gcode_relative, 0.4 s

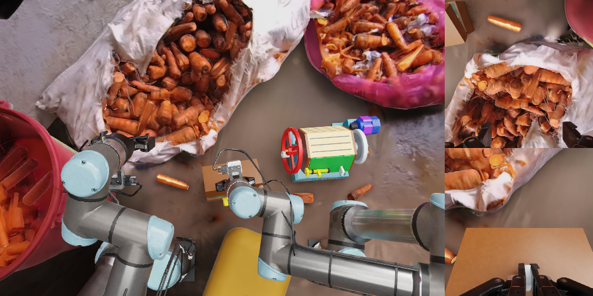R 286 62 174, 32 5 -95, 14 -99 0, 9. L 376 351 425, 49 -1 -87, 3 100 0, 88. Camera 136 112 1256, 24 -1 -97, -2 -100 1

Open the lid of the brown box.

T1 G91 G1 X32.6 Y4.7 Z7.0 A-2.8 B17.4 C-0.2 S0.2
